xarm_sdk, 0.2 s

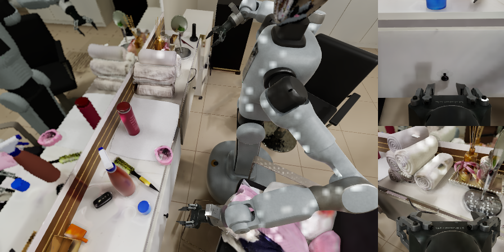R 295 -445 467, 71 34 -61, 41 -91 -2, 102. L 298 536 205, 77 1 -64, 0 -100 -1, 46. Camera 225 691 1111, 10 -58 -81, -99 -17 0
right.set_servo_cartesian([295.3, -444.9, 466.8, -178.0, -52.0, 22.8])
right.set_gripper_position(850)
left.set_servo_cartesian([297.7, 536.0, 205.0, -179.5, -50.5, -0.3])
left.set_gripper_position(383)

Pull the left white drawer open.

left.set_servo_cartesian([324.6, 536.0, 181.1, -179.5, -50.2, -0.2])
